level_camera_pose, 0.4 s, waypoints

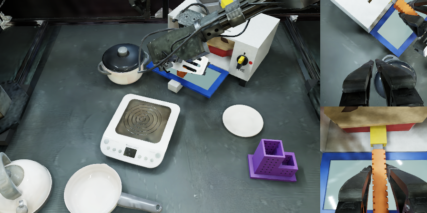R 76 511 580, 41 65 64, 83 2 -56, 21. L -46 408 657, 34 94 4, 14 -1 -99, 1. Camera 559, -2 77 63, 100 2 0
R519628395541565564583502444021 L488602414534594504514499401001

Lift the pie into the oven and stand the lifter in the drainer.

R518627393541565564583502445000 L489602414534594504514499401002
